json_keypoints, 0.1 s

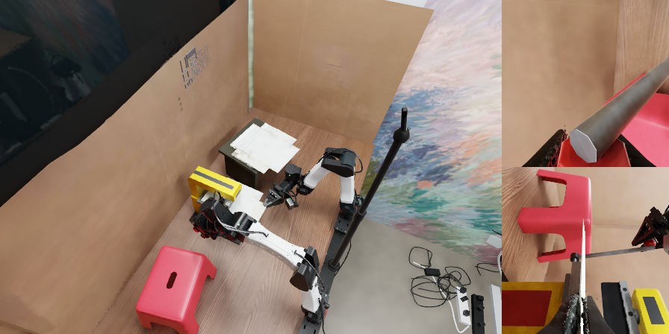R 346 -51 182, 30 95 0, 0 0 100, 2. L 514 218 335, 76 -2 -64, -64 1 -76, 29. Camera 106 617 1367, 26 -55 -79, -90 -43 0
{"right": {"points": [309.5, -165.2, 181.7, 345.6, -50.8, 170.6, 345.6, -50.7, 192.6]}, "left": {"points": [422.6, 220.9, 412.3, 498.4, 218.2, 316.2, 530.1, 217.8, 353.7]}}

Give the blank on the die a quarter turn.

{"right": {"points": [308.6, -164.9, 181.7, 345.5, -50.8, 150.9, 345.6, -50.7, 212.3]}, "left": {"points": [422.6, 220.8, 412.3, 498.8, 218.2, 316.6, 529.8, 217.8, 353.3]}}
